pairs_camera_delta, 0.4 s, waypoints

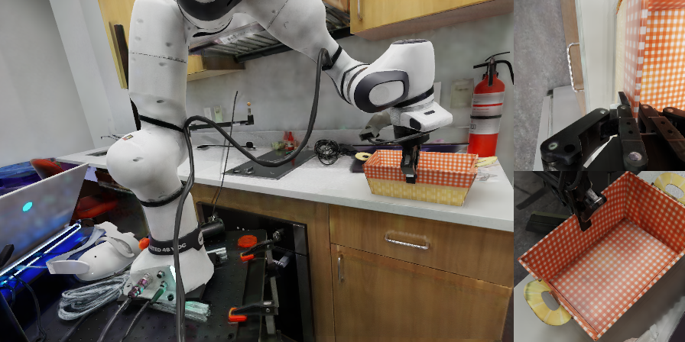R 418 19 682, 27 85 45, 57 -52 63, 6. Camera 527, -12 -95 -28

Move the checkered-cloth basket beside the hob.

position x=-31 y=-25 z=+9 rotation rx=+0.1 ry=+0.4 rz=+0.2 grip=-6
